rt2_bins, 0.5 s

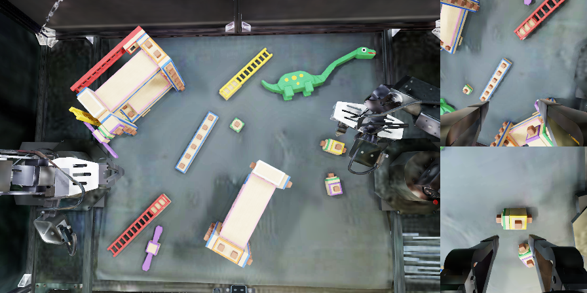R 99 -272 109, -24 11 -96, -34 -94 -2, 37. L 0 272 258, 0 -32 -95, -3 95 -31, 53. Camera -6 5 862, 10 6 -99, 0 -100 -6

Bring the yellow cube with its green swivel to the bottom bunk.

0 128 128 128 129 129 128 101 128 128 128 128 128 128 29
